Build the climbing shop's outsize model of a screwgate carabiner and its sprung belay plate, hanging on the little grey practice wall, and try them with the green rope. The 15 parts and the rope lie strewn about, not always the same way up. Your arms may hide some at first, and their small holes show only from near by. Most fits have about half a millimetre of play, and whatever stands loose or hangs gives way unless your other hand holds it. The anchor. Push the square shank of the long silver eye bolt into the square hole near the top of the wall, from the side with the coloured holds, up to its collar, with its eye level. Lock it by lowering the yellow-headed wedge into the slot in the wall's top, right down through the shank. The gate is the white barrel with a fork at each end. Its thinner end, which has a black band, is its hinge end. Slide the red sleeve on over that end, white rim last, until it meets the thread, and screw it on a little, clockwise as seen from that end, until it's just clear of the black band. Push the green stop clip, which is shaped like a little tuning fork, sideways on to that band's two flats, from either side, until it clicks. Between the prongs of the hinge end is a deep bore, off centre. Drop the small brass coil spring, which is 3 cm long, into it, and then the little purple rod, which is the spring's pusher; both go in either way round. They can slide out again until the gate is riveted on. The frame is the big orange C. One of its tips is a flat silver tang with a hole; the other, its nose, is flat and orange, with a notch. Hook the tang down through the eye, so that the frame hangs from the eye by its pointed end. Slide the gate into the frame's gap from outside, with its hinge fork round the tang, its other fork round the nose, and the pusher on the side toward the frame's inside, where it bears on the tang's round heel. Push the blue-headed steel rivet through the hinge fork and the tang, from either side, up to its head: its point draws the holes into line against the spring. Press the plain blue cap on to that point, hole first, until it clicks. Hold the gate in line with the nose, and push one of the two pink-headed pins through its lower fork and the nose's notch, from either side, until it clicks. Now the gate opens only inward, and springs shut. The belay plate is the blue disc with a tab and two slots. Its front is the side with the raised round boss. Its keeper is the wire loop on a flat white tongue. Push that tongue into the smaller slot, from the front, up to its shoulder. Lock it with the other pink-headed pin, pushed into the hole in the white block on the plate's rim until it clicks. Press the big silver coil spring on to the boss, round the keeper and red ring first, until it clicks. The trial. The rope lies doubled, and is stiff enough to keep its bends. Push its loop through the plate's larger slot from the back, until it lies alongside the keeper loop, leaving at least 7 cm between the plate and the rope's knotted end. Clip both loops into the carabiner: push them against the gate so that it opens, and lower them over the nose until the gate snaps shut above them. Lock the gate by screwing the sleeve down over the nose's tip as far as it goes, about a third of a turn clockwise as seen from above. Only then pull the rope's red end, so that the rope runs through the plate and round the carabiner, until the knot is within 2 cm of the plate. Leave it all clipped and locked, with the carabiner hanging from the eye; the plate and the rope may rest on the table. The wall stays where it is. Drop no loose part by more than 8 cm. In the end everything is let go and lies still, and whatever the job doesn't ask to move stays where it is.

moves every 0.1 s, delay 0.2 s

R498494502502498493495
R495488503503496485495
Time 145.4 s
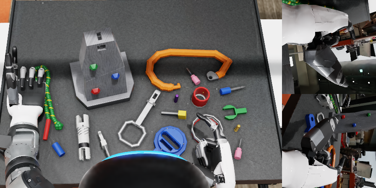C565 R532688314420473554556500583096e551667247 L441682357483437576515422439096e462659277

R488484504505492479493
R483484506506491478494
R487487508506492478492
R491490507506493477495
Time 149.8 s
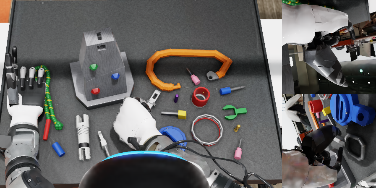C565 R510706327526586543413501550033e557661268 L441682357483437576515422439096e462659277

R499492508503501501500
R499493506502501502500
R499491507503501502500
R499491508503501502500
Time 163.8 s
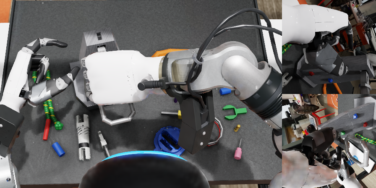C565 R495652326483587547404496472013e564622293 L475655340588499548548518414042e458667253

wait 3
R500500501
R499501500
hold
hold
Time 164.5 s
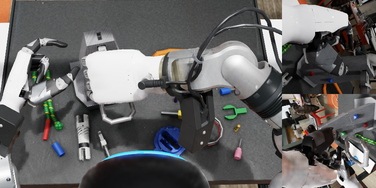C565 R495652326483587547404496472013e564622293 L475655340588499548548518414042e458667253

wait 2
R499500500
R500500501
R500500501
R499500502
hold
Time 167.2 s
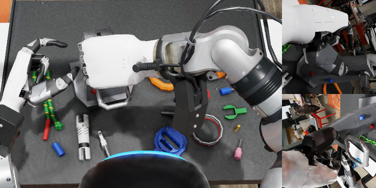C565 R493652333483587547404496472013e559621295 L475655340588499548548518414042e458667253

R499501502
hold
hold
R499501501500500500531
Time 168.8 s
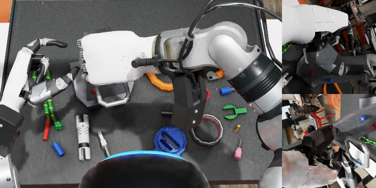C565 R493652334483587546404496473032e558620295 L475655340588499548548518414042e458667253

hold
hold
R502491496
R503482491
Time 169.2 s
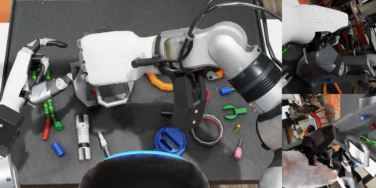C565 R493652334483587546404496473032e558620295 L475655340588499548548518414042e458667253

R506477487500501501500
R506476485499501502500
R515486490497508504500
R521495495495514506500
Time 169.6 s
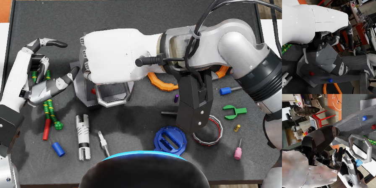C565 R496646331485587546403497475032e561618294 L475655340588499548548518414042e458667253

R525503499493518508500
R523505499493518508500
R521507500493519508500
R520508501493520508500
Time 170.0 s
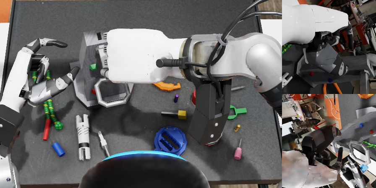C565 R504647330488589543401491491032e568619290 L475655340588499548548518414042e458667253

R519510501494520508496
R519510502494520507500
R519511502494520507500
R518512503494520507500
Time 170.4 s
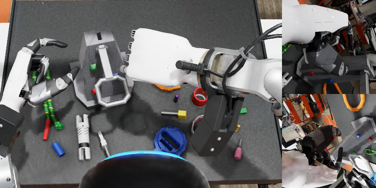C565 R513652330491593536403483520032e575624283 L475655340588499548548518414042e458667253

R519514503494520507500
R518514503494520507500
R518515503494521507500
R517515503494521507500
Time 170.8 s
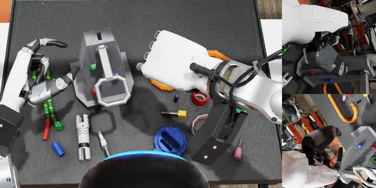C565 R519657331492595530412479543032e579627278 L475655340588499548548518414042e458667253

R517517503494521506500
R517518504495521506500e501518490
R517519504495521506500e499520491
R516519505496520505500
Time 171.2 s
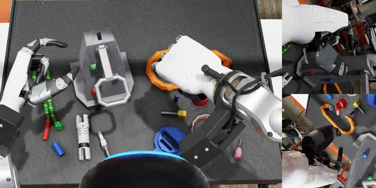C565 R524664331491597521428479566032e581632274 L475655340588499548548518414042e458667253

R516519505496520505500
R515521504495520505500
R514524502494521505500
R513526502494521504500
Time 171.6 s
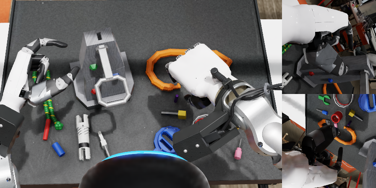C565 R529672332487598516447480583032e580638272 L475655340588499548548518414042e458667253

R513528502494521504500
R513528502494521504500
R513530502494521504500
R512531501494520504500
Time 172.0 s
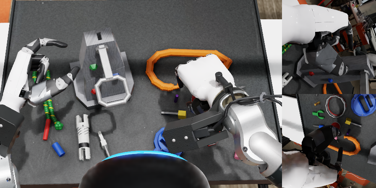C565 R532680332483598510471486594032e577644271 L475655340588499548548518414042e458667253

R511531501494519503500
R510528501495517502500
R508522501497514501500
R506518500498511500500
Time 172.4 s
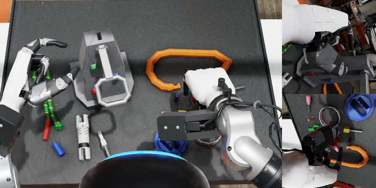C565 R534691333478597504494494600032e572650271 L475655340588499548548518414042e458667253

R503515500499508500500
R502514500499506500500
R502512500500505499500
R502510499500504499500
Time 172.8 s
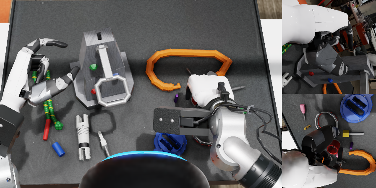C565 R535696334476597503505498600032e569653271 L475655340588499548548518414042e458667253

R501510498500504499500
R501509499500504499500
R500509499500503499500
R501506499
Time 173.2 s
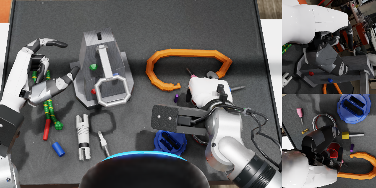C565 R535699334475597503512500599032e567654271 L475655340588499548548518414042e458667253

R501503499
hold
hold
hold
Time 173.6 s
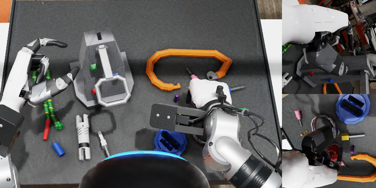C565 R535701334475597502514501599032e566655271 L475655340588499548548518414042e458667253

R499507499
R498511499
R497513499
R498512499
R498510499
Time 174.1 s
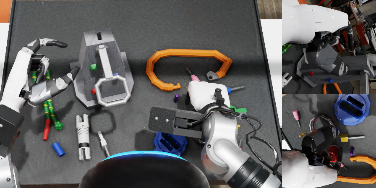C565 R535703333476597503514500599032e565656271 L475655340588499548548518414042e458667253

R498509499
R497507499
R496508498
R496509498
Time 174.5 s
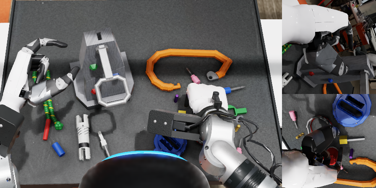C565 R535706334476597504514499599032e564657270 L475655340588499548548518414042e458667253

R497508498
R497506498
R498503498
R497502498
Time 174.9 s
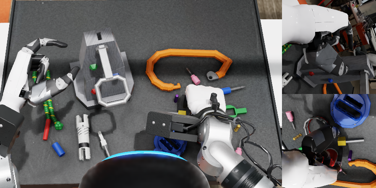C565 R534708334477597504514499599032e563658270 L475655340588499548548518414042e458667253

R497501498
R498501498
R498501498
R498501498
R498501498
R498501498
R498501498
R498501499
hold
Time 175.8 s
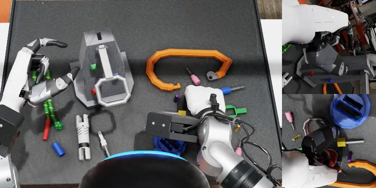C565 R534709334477597503513500599032e563658270 L475655340588499548548518414042e458667253

hold
hold
R499500499501499500469
R499500499501499500469
R499499500501499500494
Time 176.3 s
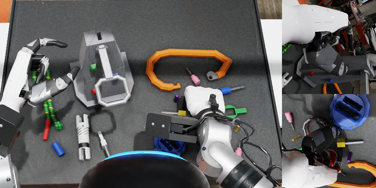C565 R534709333476597504513499599012e563658270 L475655340588499548548518414042e458667253

R500499501500500500494
R500499501500500500494
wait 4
R501488501
R501477501
R500467501
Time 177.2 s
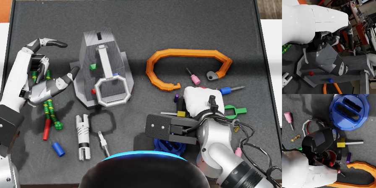C565 R534708333476597503512500599012e564657270 L475655340588499548548518414042e458667253

R500465502
R500477502
R501488502
R502496502
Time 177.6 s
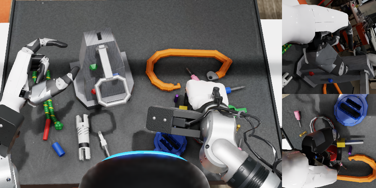C565 R533698333476597503512500599012e566655272 L475655340588499548548518414042e458667253

R502497503
R502497503
R502497503
R502497503
R502497503
R502497503
R502497503
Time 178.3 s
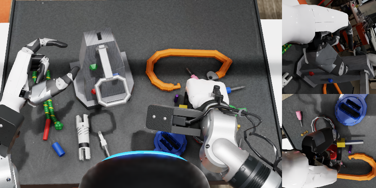C565 R533698333476597502512501599012e566654272 L475655340588499548548518414042e458667253

R501498502
R501499501
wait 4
R506481503505495496494
R511462505509489492494
R509453505511485489494
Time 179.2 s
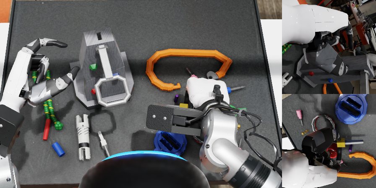C565 R534696333477597504511498599012e568653272 L475655340588499548548518414042e458667253

R500455504511483489494
R496459504511483489494
R496461504511483489494
R496463504512484489494
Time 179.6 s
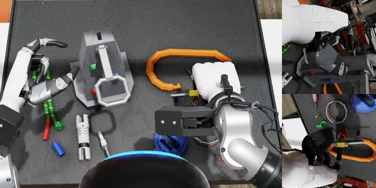C565 R537680336489598515491484598012e574646273 L475655340588499548548518414042e458667253

R495464505512484489494
R494464506512484489494
R493464507512484490494
R492467507512484490494
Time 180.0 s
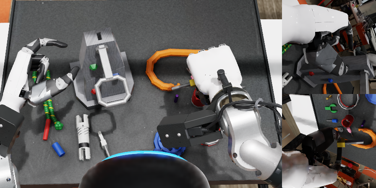C565 R536668337499596528468473591012e578639274 L475655340588499548548518414041e458667253

R491469506512485490494
R489470506512485490494
R489470506512485490494
R488471507512484489494
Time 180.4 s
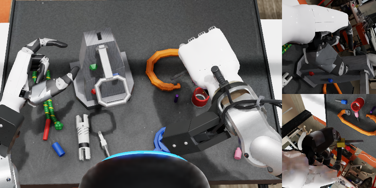C565 R532658339504591542447466578012e580633274 L475655340588499548548518414041e458667253

R488473507511485489494
R486476506511485490494
R487478507510486490494
R486480508511486489494
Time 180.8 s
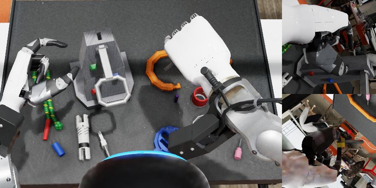C565 R527648340505582557428464559012e581628276 L475655340588499548548518414041e458667253

R486480509511486489494
R485483508511486489494
R484484508511486489494
R482485508511486489494
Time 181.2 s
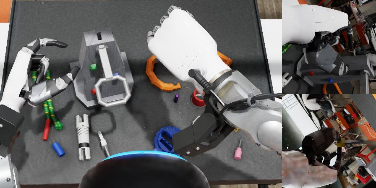C565 R520641341503572569414467538012e579625278 L475655340588499548548518414041e458667253

R480486509511486489494
R479488509511486489494
R479489510510487489494
R477491510510487489494
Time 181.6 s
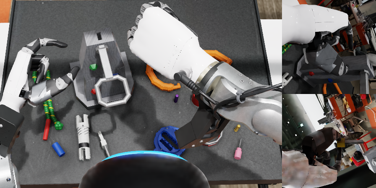C565 R511635343497561579404476515012e577622282 L475655340588499548548518414041e458667253

R476491510510487490494e484499516
R475493510510487490494
R477493510510488491494
R484492509508492494494
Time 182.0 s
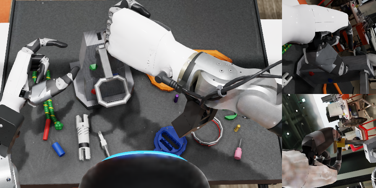C565 R501634344488551585401489493012e572621287 L475655340588499548548518414041e458667253

R487498508505495495494
R488499507504497497494
R489498507503497498494
R492498507503498499494
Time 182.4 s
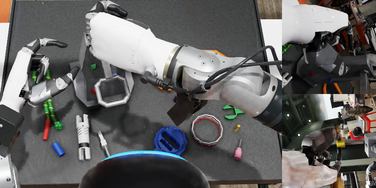C565 R494633345483544588402498482012e567620290 L475655340588499548548518414041e458667253

R493497506502499499494
R493496505502499500494
R494496506502499500494
R494496506502499500494
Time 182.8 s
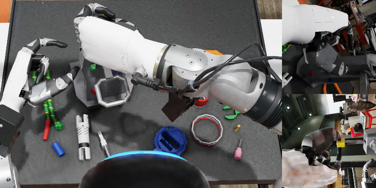C565 R491634345480542589403502478012e565620292 L475655340588499548548518414041e458667253

R495496506
R498495505
R501494505
R501494505
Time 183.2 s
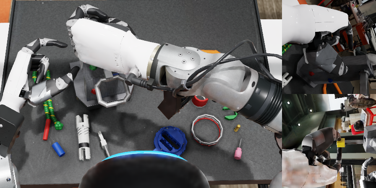C565 R489634346479541589403504475012e563620293 L475655340588499548548518414041e458667253

R501494505
R501493505
R501493504
R501493504
R501494504
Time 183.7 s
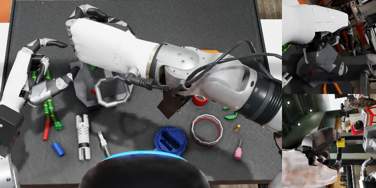C565 R489634346479540589403504475012e563620293 L475655340588499548548518414041e458667253

R502494504
R502494504
R501494504
R502494504
R502494504
R502494504
R502494504
R502494505
R501494504
R501495503
R500495501
R500496501
R500496501
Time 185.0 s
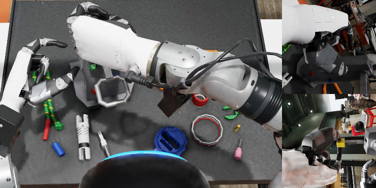C565 R489634347480540589403504476012e563620293 L475655340588499548548518414041e458667253

R500496501
R500498501
R499500502501502502494
R500500502501502502494
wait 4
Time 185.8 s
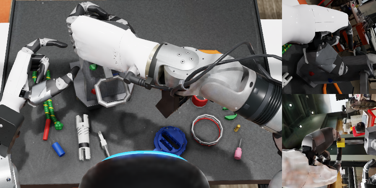C565 R489634347480539590403503478012e563621293 L475655340588499548548518414041e458667253

hold
hold
hold
R500501500
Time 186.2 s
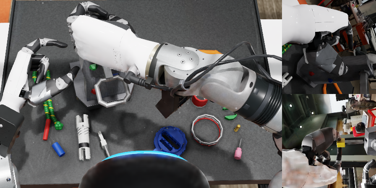C565 R489634347481539590402502478012e563621293 L475655340588499548548518414041e458667253

R500503499
R500502499
hold
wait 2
R499501499
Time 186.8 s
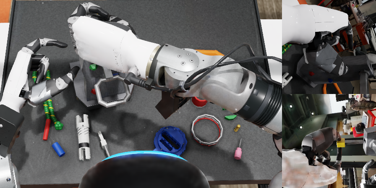C565 R489635347481539590402502478012e563622293 L475655340588499548548518414041e458667253

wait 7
R500501499
hold
R500501500
R501501501
R501501501
R500502500
hold
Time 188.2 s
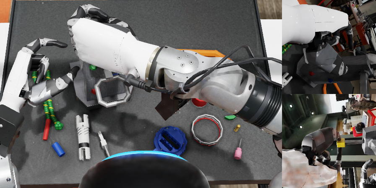C565 R489635347481539590402502478012e563622293 L475655340588499548548518414041e458667253

R500502500
hold
R500502500
R500502499
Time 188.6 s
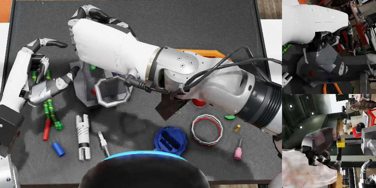C565 R489636347481539590402502478012e563622293 L475655340588499548548518414041e458667253

R499502499
R499503499
R499504499
R499506499
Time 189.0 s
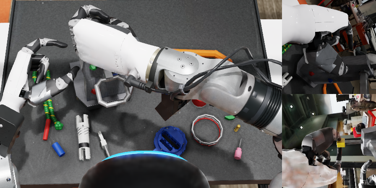C565 R489636347481539590402502479012e563623293 L475655340588499548548518414041e458667253

R499505499
R499505499
R499505499
R499505499
